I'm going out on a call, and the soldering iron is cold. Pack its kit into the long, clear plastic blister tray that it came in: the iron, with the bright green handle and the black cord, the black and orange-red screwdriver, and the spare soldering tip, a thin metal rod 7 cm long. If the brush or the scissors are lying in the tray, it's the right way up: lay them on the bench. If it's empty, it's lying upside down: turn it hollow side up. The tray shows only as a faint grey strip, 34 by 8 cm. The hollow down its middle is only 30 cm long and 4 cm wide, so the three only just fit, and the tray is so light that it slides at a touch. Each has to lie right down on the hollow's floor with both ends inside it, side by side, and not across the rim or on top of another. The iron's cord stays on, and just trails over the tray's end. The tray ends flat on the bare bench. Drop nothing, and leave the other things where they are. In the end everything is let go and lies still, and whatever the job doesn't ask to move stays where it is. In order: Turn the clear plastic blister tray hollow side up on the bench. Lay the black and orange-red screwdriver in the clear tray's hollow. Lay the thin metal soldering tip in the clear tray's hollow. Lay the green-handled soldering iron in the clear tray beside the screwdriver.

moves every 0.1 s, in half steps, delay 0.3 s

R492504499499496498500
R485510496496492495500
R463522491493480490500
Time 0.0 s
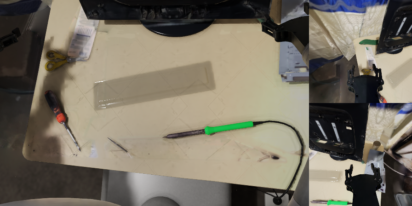C574 R537661328483559579598499522071e526652205 L379664336529559575595494468070e377655216

R445534487489472486500
R428544481486464481500
R417550480486458478500
R413552478485456476500
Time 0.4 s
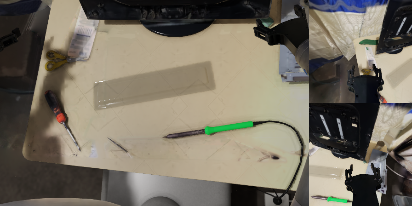C574 R531664327478562575595496531071e529651205 L379664336529559575595494468070e377655216

R413552478483458478500
R413548481485456476495
R414548482485456476495
R414546482486456478500
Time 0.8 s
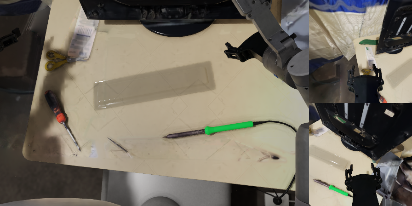C574 R514674323468574560580487558071e539647207 L379664336529559575595494468070e377655216

R415546484486456478500
R415546484485456476500
R415544484485456476500
R414544485486456478500e495472599
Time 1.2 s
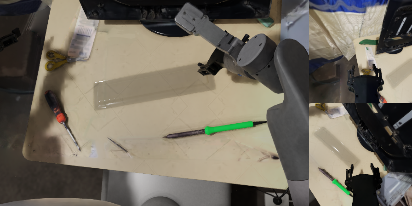C574 R496685318465585540556485581067e546643218 L379664336529559575595494468070e377655216

R412544486486456478500e482468606
R419544489488456477500
R416542488486456478500
R423538488488462481495
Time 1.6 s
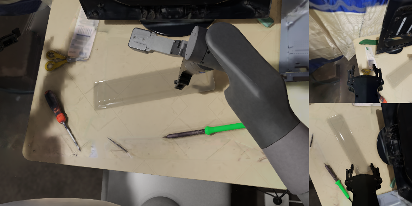C574 R479695313471594518525489596067e544639236 L379664336529559575595494468070e377655216

R434530492491468484495e445468579
R458522494493478488500e465466564
R479512506500486490500
R491504504499494496500
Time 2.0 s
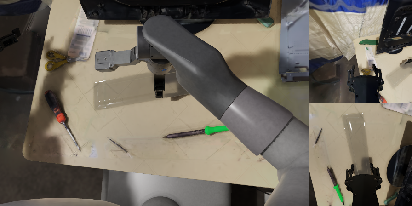C574 R462704309481598502496498600064e534635253 L379664336529559575595494468070e377655216

R496500501
hold
hold
hold
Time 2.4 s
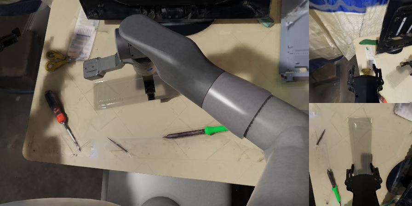C574 R458707309486599498487500599063e529632260 L379664336529559575595494468070e377655216

R500504500
R500510500
R500514500
R499516498e507484512
R499516498e509478516
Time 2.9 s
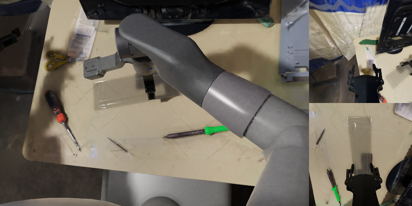C574 R458707309486599498487500599063e529631261 L379664336529559575595494468070e377655216

R508512507
R505512504
R501508502
R499510498e504488509
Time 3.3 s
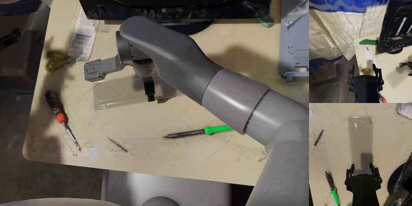C574 R457710309486599498487501599063e529630262 L379664336529559575595494468070e377655216

R499514498e506486511
R506510505
R505508504
R500500500
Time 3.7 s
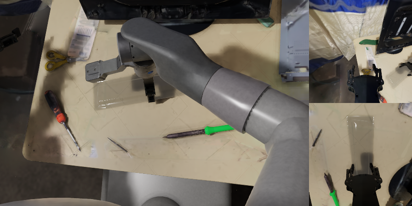C574 R457712308486599497487501599063e529629263 L379664336529559575595494468070e377655216

hold
hold
hold
hold
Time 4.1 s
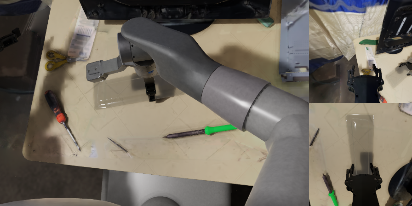C574 R457712309486599498487500599063e529628264 L379664336529559575595494468070e377655216

hold
R500500500500500500495
R500500500500500500495
R500500500500500500492
R500500500500500500492
R500500500500500500492
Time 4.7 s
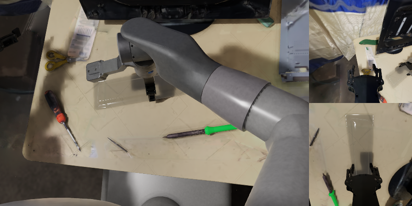C574 R457712309486599498487500599060e529628264 L379664336529559575595494468070e377655216

R500500500500500500492
R500500500500500500492
R500500500500500500495
R500500500500500500495
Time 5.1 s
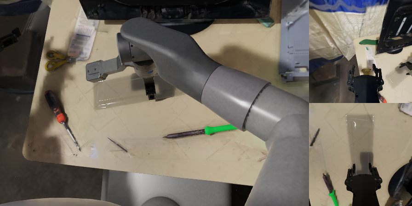C574 R457712309486599498487500599052e529628264 L379664336529559575595494468070e377655216

R500490500500500500506
R500478500
R501468502e513470518
R501468504e514466519
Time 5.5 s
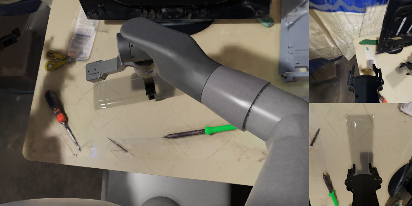C574 R457712309486599498487500599052e529627264 L379664336529559575595494468070e377655216

R506478511
R501490504
hold
hold
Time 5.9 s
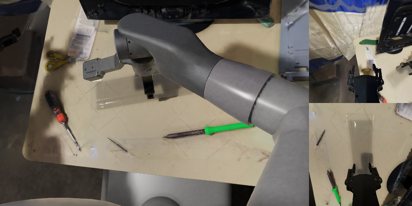C574 R457707309486599497487501599052e531623266 L379664336529559575595494468070e377655216

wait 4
R498494501499500506500 L506500495502504499500
R498488501500502510500 L513498490502508496500
R500474497500506520500 L528498474506518491500
R498464491497508530500 L538494464510526487500
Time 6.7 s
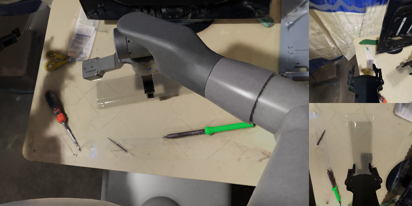C574 R457706309486599498487500599052e532623266 L379664336530559576594494467070e376655215

R501452492497510540500 L548498451512534486491
R497442490498512544500e567504442 L556498445512540483491
R502440489499512546500e562504436 L558500441512540483489
R503440490499512546500 L558498441514540482494e465482467
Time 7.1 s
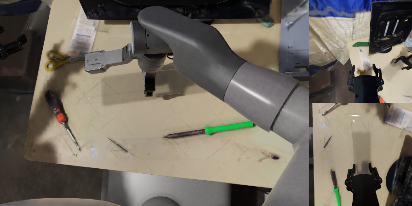C574 R456699308469595498491499600052e540624261 L387662330546551573587490452069e375654211

R503444488498512547500 L560498440513542480492e454478472
R502446486498510547500 L561504439512542483495
R504452485498508547500 L564500442514542482492
R504454485498506547500 L564496442513542480494e465486507
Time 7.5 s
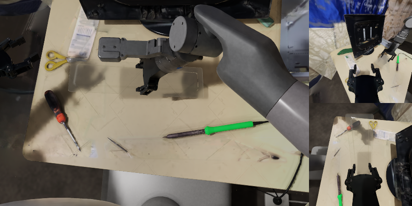C574 R455686307438579501499498600051e551625248 L400659319573534559566487426057e371652205

R504458482499504548500 L563494445514542482492e455482514
R504460482501504547500 L563500440514544485494
R503466478499502546500 L567496442513544480492
R503466478501500547500e486532458 L567496442514542482494e429462549
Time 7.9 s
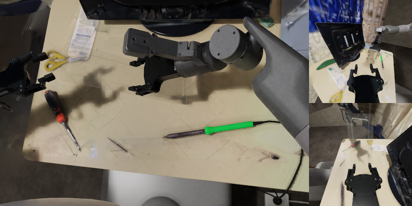C574 R455674304414551504504499600051e557627236 L413658306592517536539489408049e365649205

R502466479501500547500e478538464 L582498446512538476493e457478553
R499464478499502548500 L597500452510534470495
R500470480500500540500 L597500469506520468500
R500476483501500534500 L588498484503510470500
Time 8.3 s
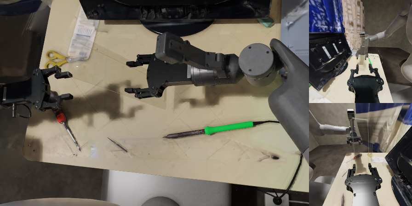C574 R455664300402519505505499600051e556631228 L428656294600499508508496400040e355645212

R500482490501500524500 L562498493500504477500e525514526
R500492493499500516500 L539498498499502486500e507502522
R500496497500500507500 L516502498
Re502496503 L506502498
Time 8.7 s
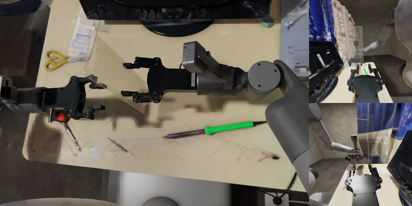C574 R455657297401491505505499600051e552637225 L446655288597478495495500400037e359648219

Re505494504
hold
hold
hold
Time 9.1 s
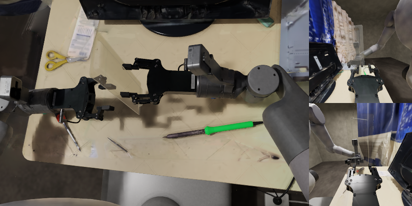C574 R455656296401486505505500600051e551638224 L449655288596474494494500400037e360648222

L504500502
L508500501
L513500500e482488516
L513500500e476484521
L509502496
L510500497
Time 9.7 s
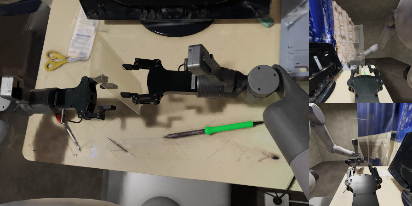C574 R455656296401486505505499600051e551637225 L450655288596473495495500400037e360648222

L512500499e486490515
L512498499e482486519
L508500497
L509500498
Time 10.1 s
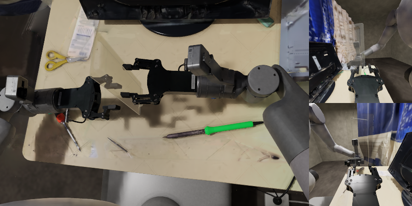C574 R455657296401486505505499600051e551637225 L453655288596473495495500400037e357646225

L509498498
L509498498e486490515
L509498498e484486519
L508500497
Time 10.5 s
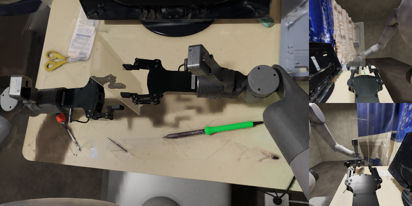C574 R455657296401486505505499600051e551637225 L454655288596474495495500400037e356645228

L508500497
L500500500
hold
hold
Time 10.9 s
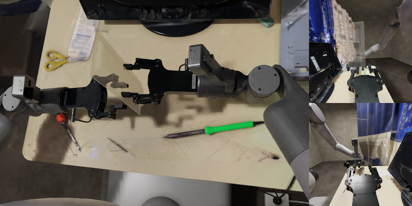C574 R455657296401486505505500600051e551637225 L456655289596474495495500400036e354644230

hold
hold
hold
L500500500500498500495
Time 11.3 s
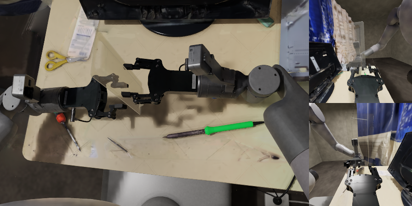C574 R455657296401486505505500600051e551637225 L455655289596474495495500400036e354644230

L500500500500498500495
L500500497500500500490e494494505
L500500497500500500490e494494505
L502500499500500500490
L500500500500500500490
L500500500500500500490
